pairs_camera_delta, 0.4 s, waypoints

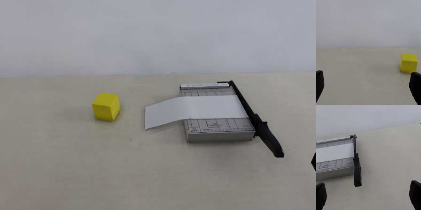R 299 93 321, 5 -36 93, 99 12 0, 100. L -323 66 309, -6 -51 86, 100 1 8, 100. Camera 454, -2 -77 -63

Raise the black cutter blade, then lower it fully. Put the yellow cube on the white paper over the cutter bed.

R: position x=-6 y=-14 z=+15 rotation rx=-8.3 ry=-1.4 rz=-1.4 grip=-8 | L: position x=+22 y=-31 z=+40 rotation rx=-8.3 ry=+5.2 rz=+2.8
